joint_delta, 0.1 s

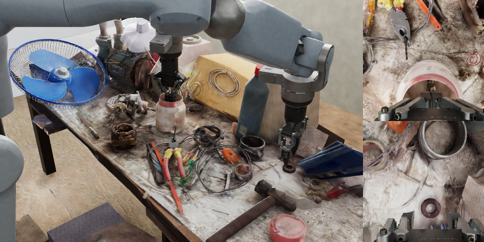R joints -150 -49 83 45 21 16 -55, 620 -447 46, 12 2 -99, 96 25 12, 46. L joints -31 -89 84 -61 -12 0 69, 522 -76 64, 0 0 -100, -52 85 0, 3. Camera -109 -893 627, 55 66 -51, 77 -64 0

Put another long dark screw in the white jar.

R500500500500500500500501 L507498504506503498495497
